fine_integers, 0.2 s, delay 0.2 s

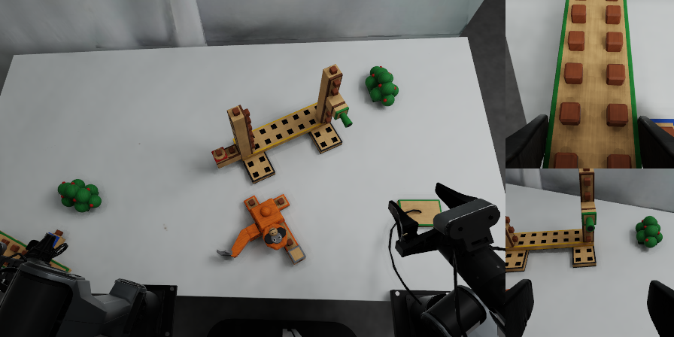R 179 -234 261, 83 34 -44, 36 -93 -5, 84. L 89 575 71, 28 64 -72, 92 -39 0, 63. Camera -2 -2 869, 37 8 -93, 2 -100 -8
17919,-23385,26125,-24497,-4144,-15144,8399,8856,57451,7119,-21575,-14230,-8733,6312

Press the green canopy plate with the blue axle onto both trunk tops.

17920,-23385,26125,-24514,-4153,-15128,8426,8653,57961,7308,-21225,-14268,-8959,2171
